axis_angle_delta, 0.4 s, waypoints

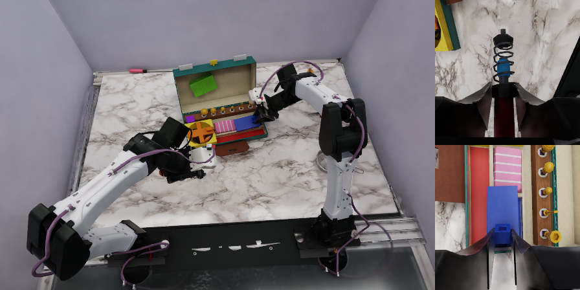R 433 -125 67, -3 78 -63, 97 17 16, 22. L 198 146 127, 15 -39 -91, -99 -13 -11, 33. Camera -127 40 890, 48 -1 -88, -5 -100 -2

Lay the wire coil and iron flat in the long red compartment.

right position: 0.9 -0.7 -2.3; rotation: 0.45 0.89 0.09 7.8; gripper: 0.0
left position: 0.0 0.0 0.0; rotation: -0.54 -0.84 0.07 0.1; gripper: 0.0
